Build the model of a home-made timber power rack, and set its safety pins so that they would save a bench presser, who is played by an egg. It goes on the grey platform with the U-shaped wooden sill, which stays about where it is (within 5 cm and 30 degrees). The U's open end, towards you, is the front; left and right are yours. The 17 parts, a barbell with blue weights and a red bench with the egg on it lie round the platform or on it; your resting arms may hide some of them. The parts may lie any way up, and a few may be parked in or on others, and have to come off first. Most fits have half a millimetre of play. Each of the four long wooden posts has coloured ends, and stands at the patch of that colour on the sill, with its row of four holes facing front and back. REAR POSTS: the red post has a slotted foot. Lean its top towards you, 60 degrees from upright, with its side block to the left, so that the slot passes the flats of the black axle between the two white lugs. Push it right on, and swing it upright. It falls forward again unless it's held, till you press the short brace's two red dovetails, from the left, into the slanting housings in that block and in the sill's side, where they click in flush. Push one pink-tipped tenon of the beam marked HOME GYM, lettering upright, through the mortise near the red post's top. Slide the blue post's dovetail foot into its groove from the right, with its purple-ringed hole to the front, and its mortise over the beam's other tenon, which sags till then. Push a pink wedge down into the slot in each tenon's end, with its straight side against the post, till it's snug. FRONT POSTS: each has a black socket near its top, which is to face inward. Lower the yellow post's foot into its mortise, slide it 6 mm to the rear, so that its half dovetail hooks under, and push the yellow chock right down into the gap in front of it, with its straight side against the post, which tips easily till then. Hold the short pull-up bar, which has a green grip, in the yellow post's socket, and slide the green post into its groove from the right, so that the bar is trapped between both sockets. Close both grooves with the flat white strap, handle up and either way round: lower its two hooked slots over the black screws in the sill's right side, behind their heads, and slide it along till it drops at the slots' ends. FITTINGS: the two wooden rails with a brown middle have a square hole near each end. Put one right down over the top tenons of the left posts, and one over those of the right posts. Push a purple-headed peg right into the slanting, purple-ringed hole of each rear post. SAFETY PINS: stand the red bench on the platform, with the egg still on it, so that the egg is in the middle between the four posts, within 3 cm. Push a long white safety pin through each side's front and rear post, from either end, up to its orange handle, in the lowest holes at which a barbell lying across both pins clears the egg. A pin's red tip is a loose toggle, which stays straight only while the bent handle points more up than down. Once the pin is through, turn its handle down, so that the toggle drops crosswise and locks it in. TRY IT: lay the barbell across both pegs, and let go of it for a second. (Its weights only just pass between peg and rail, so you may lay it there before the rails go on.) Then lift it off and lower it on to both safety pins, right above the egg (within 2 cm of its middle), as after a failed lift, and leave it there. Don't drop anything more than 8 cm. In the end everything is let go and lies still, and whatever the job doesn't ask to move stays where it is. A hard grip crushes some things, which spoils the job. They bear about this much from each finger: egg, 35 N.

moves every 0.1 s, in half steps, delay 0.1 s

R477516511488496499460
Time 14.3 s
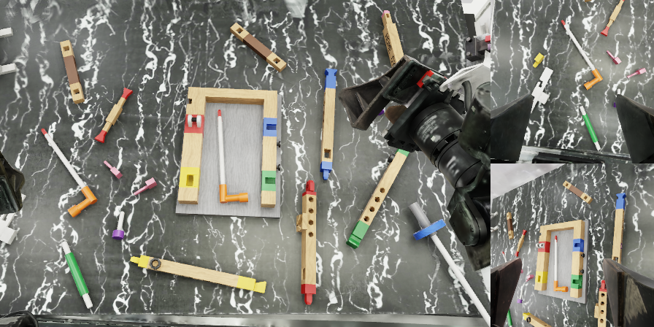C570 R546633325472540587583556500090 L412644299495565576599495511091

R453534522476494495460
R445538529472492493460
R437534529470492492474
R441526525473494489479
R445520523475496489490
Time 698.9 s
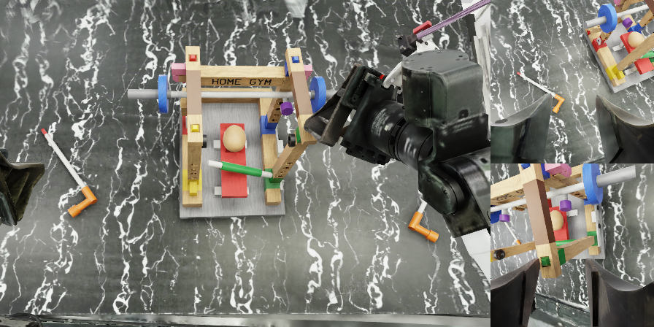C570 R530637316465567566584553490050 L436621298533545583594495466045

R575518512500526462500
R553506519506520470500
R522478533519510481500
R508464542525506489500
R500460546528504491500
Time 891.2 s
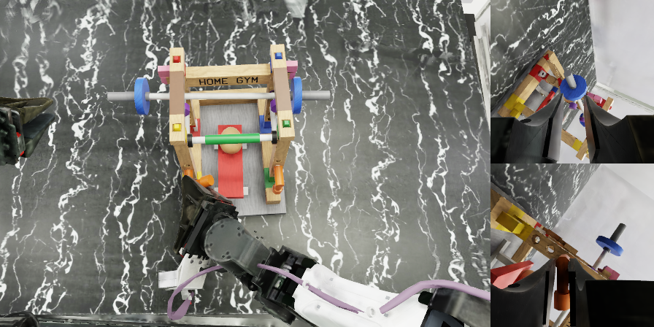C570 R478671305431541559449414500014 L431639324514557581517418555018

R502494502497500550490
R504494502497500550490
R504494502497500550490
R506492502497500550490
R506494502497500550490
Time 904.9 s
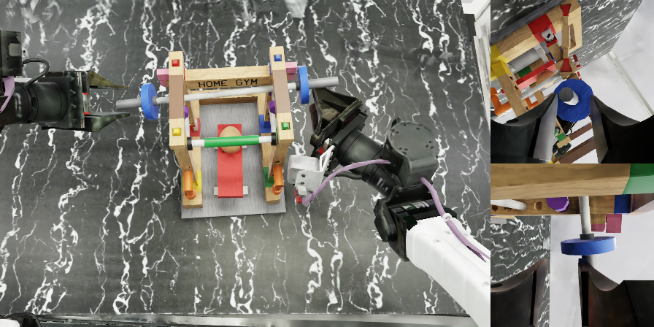C570 R529655336429521567499404529026 L453657336551575543500450586025

R500494502502500500481 L500500500500500500481
R500494502 L500500498500500500492
R500494502 L500500498500500500492
R500494502 L500500498500500500492
R500494502
R500494502
R500494502
R500496502
R500496502
R500496502
R500496502
R500494502
R500496502
R500496502
R500496502
R500496502
R500496502
R500496502
R500498500502500500531 L500500500500500500519
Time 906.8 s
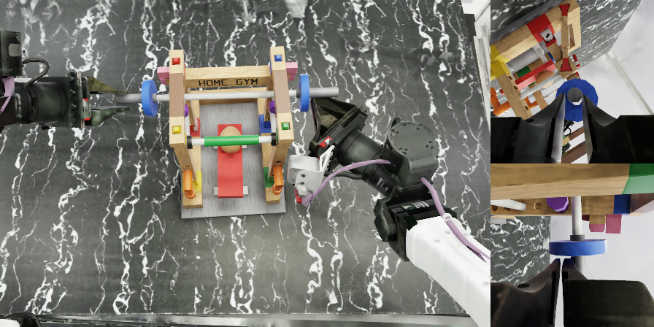C570 R529655336429521567499404529003 L453657336551574544500449586015

R500502498500500500531 L500500498500500500519
R500502498500500500523 L500498498500500500517
R500506498
R500508498 L500496502
R500508496
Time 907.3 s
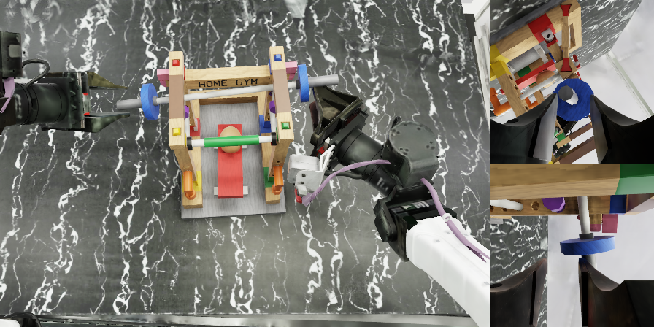C570 R529654336429520568499404528034 L453657336551574544499450586033

R511506489 L492490496
R519504481 L486482493
R519504481 L486482491
R521504473 L486476491
R520514469494498498500 L488476491
R520524465490498499500 L490474493
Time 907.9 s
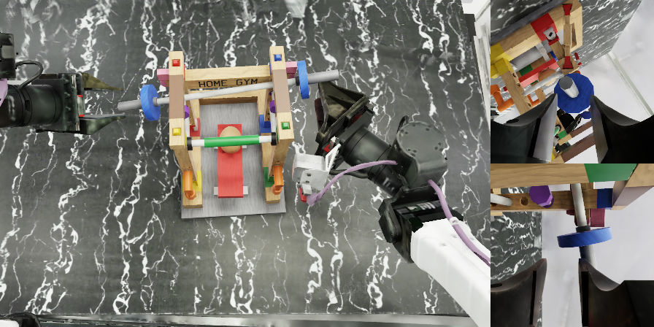C570 R531650336430517569500403524034 L451656334550575544500450587033

R518532467488498499500 L492474494
R514534469486498497500 L492472496
R514534469486498497500 L492470496
R516536469486498497500 L490466497
R517538471486498499500 L494466498
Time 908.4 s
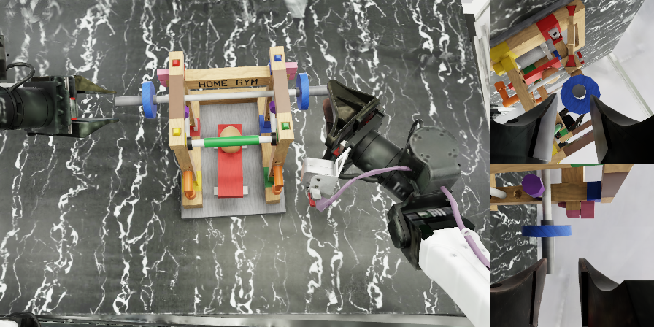C570 R534647334430515569500402522034 L449655332549576543500451587033

R511544473484498499500 L498470500504502496500
R507546476484498499500 L502474500504504496500
R503546478484498499500 L504478502502504494500
R503544478484498497500 L504480504502504494500
R503544478484498497500 L502480504504502494500
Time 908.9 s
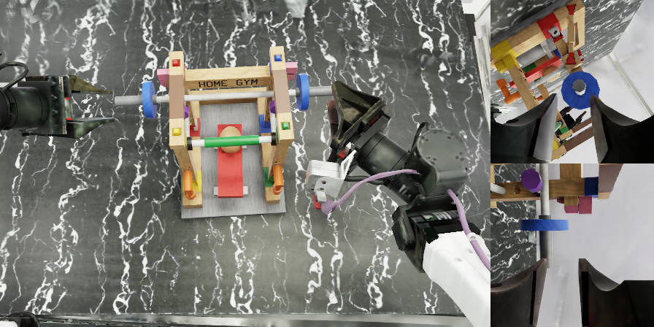C570 R535647333429515569500402522034 L449653332549576543500451587033

R503544478484498499500 L502484506
R503538482486498499500 L502492502
R503526488490500499500 L502494502
R502512496 L500496502
hold
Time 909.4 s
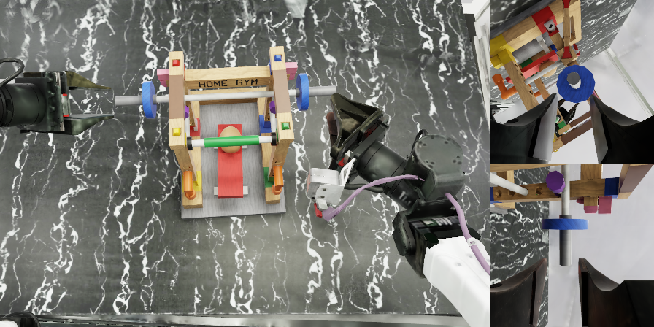C570 R535653331429521567499404529034 L449651332551574544500449586033

hold
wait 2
R501502514500496502500 L512506501500498502500
R499506526500494502500 L524512503500494502500
R498506538502492502500 L532518506500492502500
R494498544504490502500 L534524508500488504500
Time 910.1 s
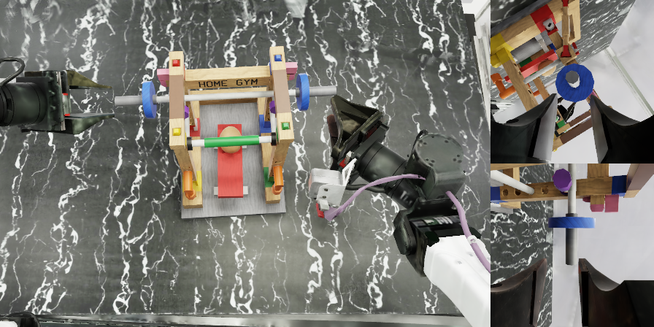C570 R536659332428525565499406534034 L452650332551573544499449586033

R492474542512490503500 L524528507498488504500
R488460537516492503500 L513530511498488504500
R482462531516494503500 L507528514498490504500
R479468527512496501500 L505530512498492504500
R477470529512498501500 L506536510496492504500
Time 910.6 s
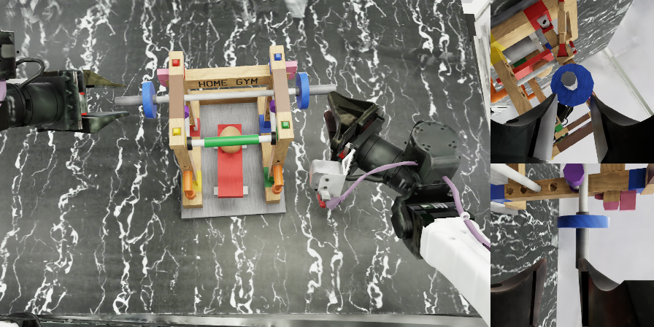C570 R535659335427523564499406533034 L455651334550573546497448585033

R476470531512498501500 L508542510496494504500
R478472533512500501500 L509546512494494504500
R486472533510502501500 L506544510494494504500
R491470528510504501500 L504540508494494504500
R496468530512504501500 L502540506494494504500
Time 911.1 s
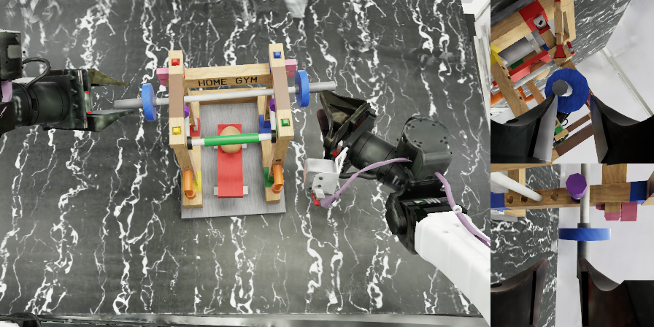C570 R532659336425523562498406533034 L456652335550572547497447585033

R496468530512504501500 L500540506492494504500
R496468530512504501500 L500540506492494504500
R496468530512504501500 L500540506492494504500
R495466528512504501500 L498538504494494504500
R497466528512504501500 L494534504494494506500
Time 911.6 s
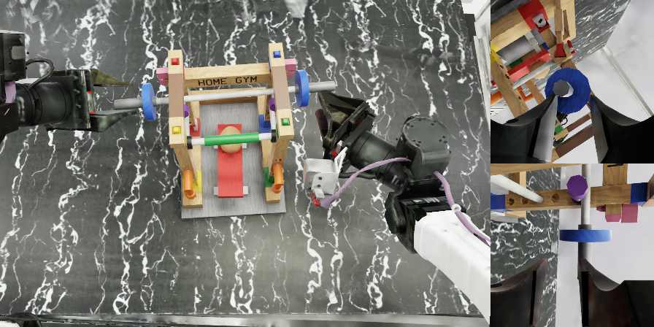C570 R532659336424523561498406533034 L457655334550573546497449586033

R499466526512504501500 L492514506498496504500
R499466522512504501500 L498486506
R499468520512504501500 L502478502506502498500
R501468518512504501500 L504478500
R501468518512504501500 L504480498
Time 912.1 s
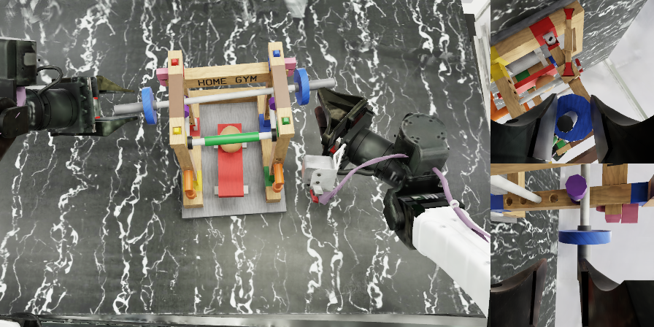C570 R532659337424523561498406533034 L456660336546576545496451587033

R501468518512504501500 L504480498
R501468518512504501500 L504480498
R501468518512504501500 L504480498
R501466516512504501500 L502482500
R501466516512504501500 L502486502
R501464516512504501500 L502492504
R501466516512504501500 L500498504
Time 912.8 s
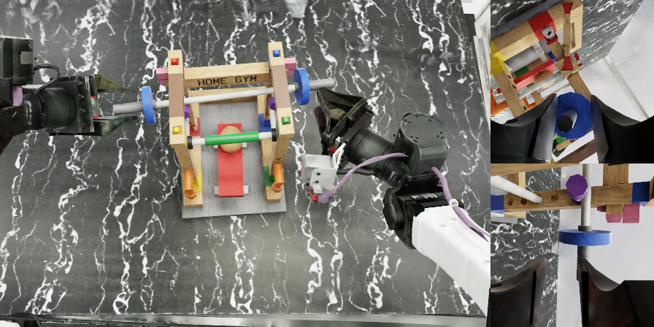C570 R531660337424523561498406534034 L456657335547575545496450587033

R501466516512504501500 L500500504
R501466516512504499500 L500500504
R503468514512504499500 L498502506
R505480510508504500500 L498502506
R506494502 L498504504
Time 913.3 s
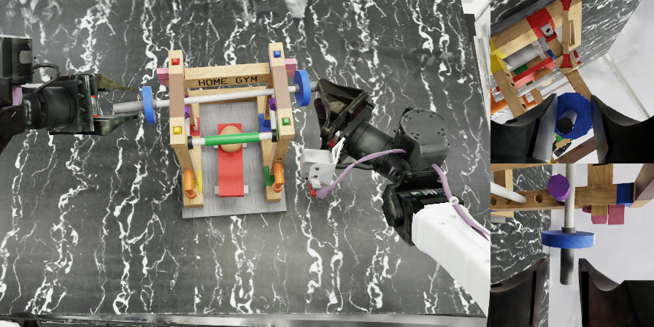C570 R532653341426518565499403526034 L457656336549574547496449586033

R501520488494498500500 L498510498
R499526486490496501500 L496514494
R499526484490496501500 L496514494494498502500
R497526484490496501500 L498514494494498502500
R495526484490496501500 L498514494
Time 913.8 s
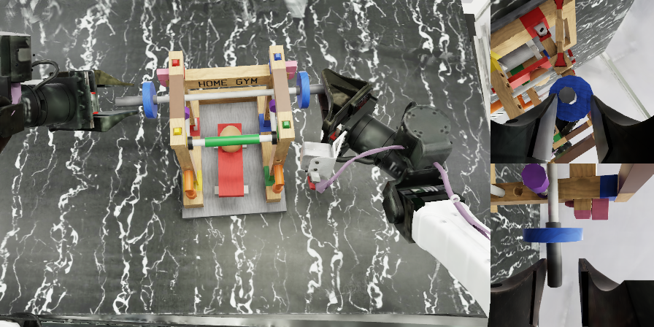C570 R532653341427518566499403525034 L457655336548573548496448585033

R495520486492496500500 L498512494
R495512490494496500500 L498512494
R498508494 L500512492
R498504496 L500510494
L500510494
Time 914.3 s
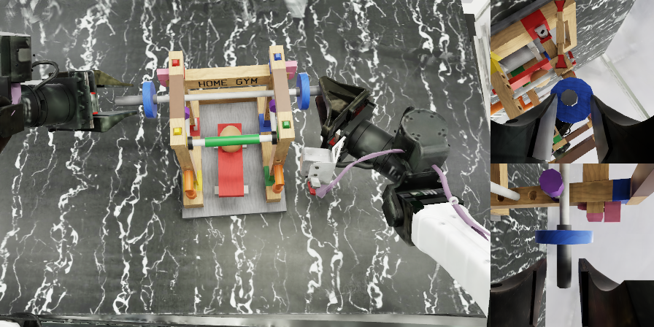C570 R531655340426520564499404528034 L456656336548574547496448585033

L500508494
L500508496
L500506498
L500506498
L500504498
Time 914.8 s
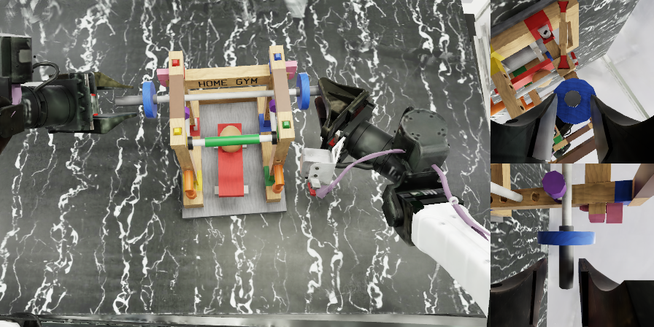C570 R531655339425520563499404529034 L456657335547575547496449586033

R500498500502500500473 L500504500500500500473
R500498500502500500473 L500502500500500500473
R500498500502500500481 L500500502500500500481
R500502500500500500492 L500498502500500500491
R500502502500500500492 L500498502502500500491
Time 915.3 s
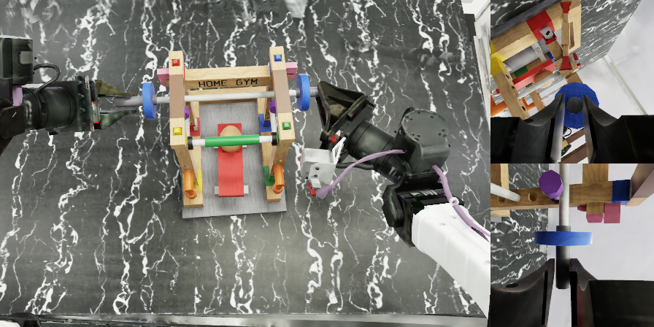C570 R531655339425519564499404528016 L456657335547575546496450586016

R500502500500500500492 L500498502502500500491
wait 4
R504486498 L502484498
R508472494 L504470492
R509464484 L505462484
R511456477 L507452478
R508458470 L504452470
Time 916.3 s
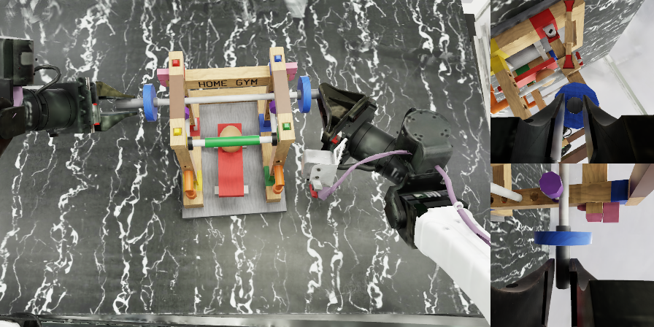C570 R532653337426521563498405530016 L457656333548576544496451587016

R504466464 L504456462
R504480460 L502470458
R502494458 L500486454500498502490
R500514466 L500506462
R499526474 L498518470
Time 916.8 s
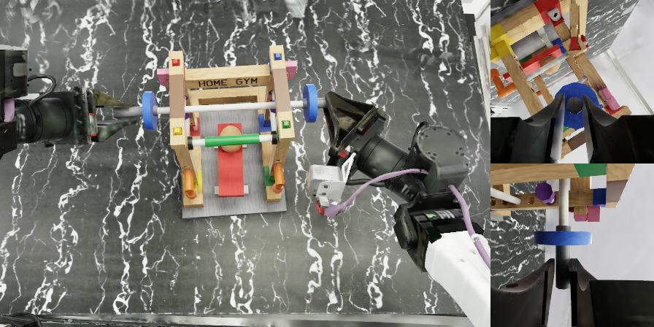C570 R533650330426519564499404528016 L458653326548575545497450586016

R499532488 L497528482
R502530500 L498526494
R500526508508500500490 L498522504508498500490
R501524512510500499490 L498522508510498499490
R501522510510500499490 L499520510512500499490
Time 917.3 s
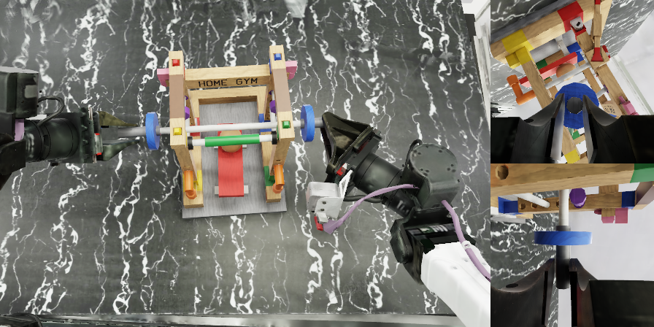C570 R533659327425522562499405533016 L457662323547577542496454589016

R501518510510502499490 L501516512512500499490
R501512512512502499490 L501510514512500499490
R503502512510502499490 L501500514512500499490
R505500512510502499490 L501500516510500499490
R505502512508502500490 L501500514510500499490
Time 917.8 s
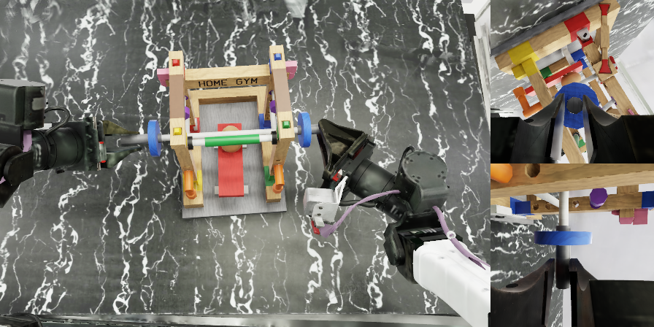C570 R532664327425521562499405531016 L457666322547577543496453588016

R503506510508502500490 L501506514508500500490
R503510510508502500490 L501510512508500500490
R503508510508502500490 L501506512508500500490
R503500510508502500490 L501500512508500500490
R503494510508502500490 L501492512508500500490
